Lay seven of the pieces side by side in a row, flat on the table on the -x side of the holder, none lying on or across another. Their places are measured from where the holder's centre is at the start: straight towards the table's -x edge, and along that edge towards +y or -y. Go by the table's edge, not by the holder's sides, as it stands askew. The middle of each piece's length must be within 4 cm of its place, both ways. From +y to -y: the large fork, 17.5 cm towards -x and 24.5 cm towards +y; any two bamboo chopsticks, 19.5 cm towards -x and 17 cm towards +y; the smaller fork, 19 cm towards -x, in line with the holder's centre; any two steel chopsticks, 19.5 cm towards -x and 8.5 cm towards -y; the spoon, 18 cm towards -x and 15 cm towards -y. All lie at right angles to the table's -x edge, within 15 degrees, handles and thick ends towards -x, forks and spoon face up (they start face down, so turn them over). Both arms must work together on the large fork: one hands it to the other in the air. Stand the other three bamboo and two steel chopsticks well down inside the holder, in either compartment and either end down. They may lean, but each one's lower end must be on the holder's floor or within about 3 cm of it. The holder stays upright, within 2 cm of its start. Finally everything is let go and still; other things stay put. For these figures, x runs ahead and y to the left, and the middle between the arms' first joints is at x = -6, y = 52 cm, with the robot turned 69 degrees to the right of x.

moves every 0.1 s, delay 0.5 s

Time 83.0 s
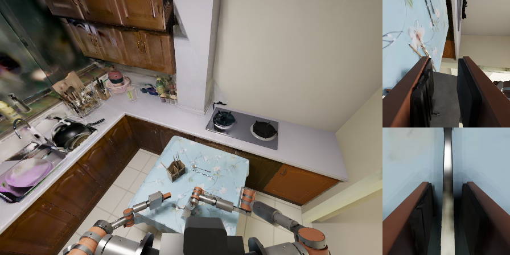C546 R489826343479597509538500592020e582750325 L462790361587521545519402510017e343759276

R538495547503497506506
R537496545502497507500
R533498540502497506500
R530498536502497505500e535503503
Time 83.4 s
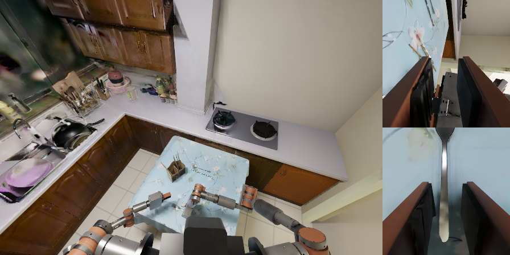C546 R491814345475597509536501593028e587748329 L462790361587521545519402510017e343759276

R523502527501498504500e525505499
R519507523501499503500
R510513510
R505515504
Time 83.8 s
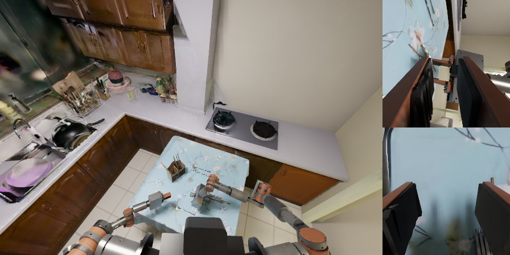C546 R506812362466593511531500595042e605749335 L462790361587521545519402510017e343759276

R501509500
R500503499
hold
hold
